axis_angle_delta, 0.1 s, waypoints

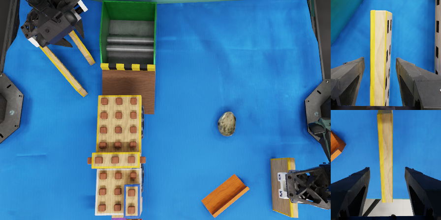R -170 -284 123, -1 1 -100, -3 -100 -1, 35. L 186 238 64, -16 -28 -95, -60 79 -13, 33. Camera -134 11 681, 21 -2 -98, 1 -100 2

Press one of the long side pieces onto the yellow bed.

right position: 0.2 0.1 -0.7; rotation: -0.48 -0.87 0.14 1.4; gripper: 3.4
left position: -0.4 -0.1 -1.0; rotation: 0.70 0.71 -0.08 6.6; gripper: 3.4
